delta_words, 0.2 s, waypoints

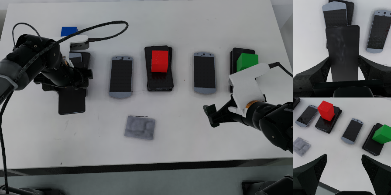R 204 613 247, -22 83 52, 92 -1 39, 93. L -208 638 310, -1 99 11, 99 -1 11, 73. Camera 728, 1 92 40, 100 -1 0

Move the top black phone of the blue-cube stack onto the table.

R right 0 tipaway 0 open 1 L right 9 down 4 near 35 tipaway 1 cw 1 tipleft 1 close 5
